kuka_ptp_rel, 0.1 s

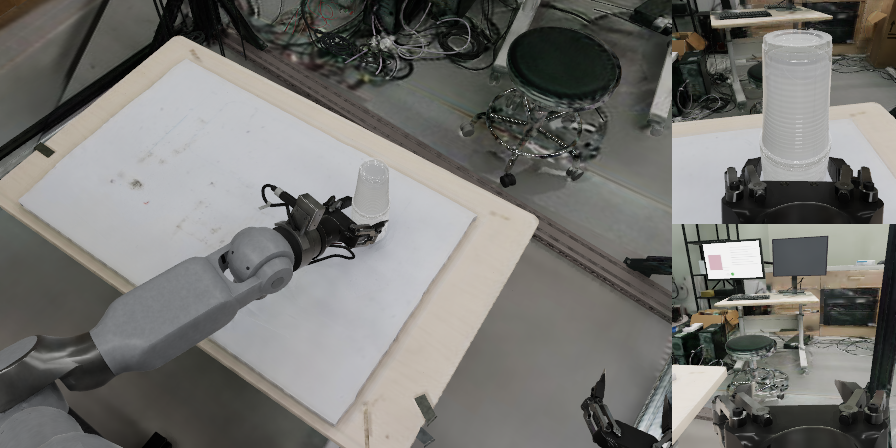R joints -76 71 26 115 17 -22 3, 542 -201 151, 96 15 -25, 16 -99 -1, 88. L joints 53 -43 -9 -98 -53 27 -11, 616 300 99, 85 -16 -50, -18 -98 0, 68. Camera 92 27 1004, 44 29 -85, 56 -83 0

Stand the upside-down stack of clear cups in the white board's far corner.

R: PTP_REL {A1 0.95, A2 -0.65, A3 -1.50, A4 -0.51, A5 0.44, A6 0.61, A7 0.44}
L: PTP_REL {A1 -2.50, A2 -1.27, A3 1.53, A4 1.78, A5 0.67, A6 0.77, A7 1.01}
L: GRIP(62.0)
